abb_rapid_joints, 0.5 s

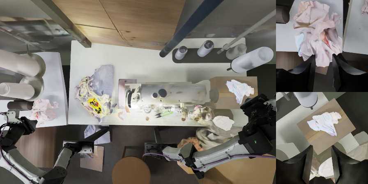R joints -55 115 142 -69 -16 -13, 307 -644 347, 64 -44 -63, -57 -82 -1, 37. L joints 56 69 70 -64 27 42, 189 454 214, 60 8 -79, 12 -99 -1, 31. Camera 299 -195 1068, 7 7 -100, 1 -100 -7
T_ROB_R: MoveAbsJ [-55.1,114.9,142.4,-68.5,-15.9,-12.7], vmax, fine, tool0;
T_ROB_R: g_MoveTo 36.6;
T_ROB_L: MoveAbsJ [55.7,69.2,70.3,-64.1,27.2,42.4], vmax, fine, tool0;
T_ROB_L: g_MoveTo 31.3;

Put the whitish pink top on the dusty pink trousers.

T_ROB_R: g_MoveTo 36.3;
T_ROB_L: MoveAbsJ [63.7,83.0,79.4,-64.7,29.2,50.4], vmax, fine, tool0;
T_ROB_L: g_MoveTo 0.0;
